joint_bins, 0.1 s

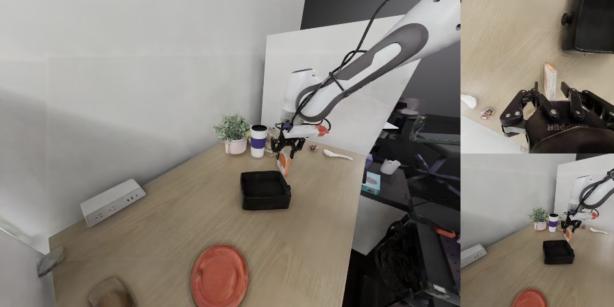R joints -8 34 2 -102 -2 136 42, 659 -67 77, 0 1 -100, 74 67 0, 62. Camera 485 521 463, 55 -65 -53, -78 -63 -4

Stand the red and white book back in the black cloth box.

128 128 128 128 128 128 128 166
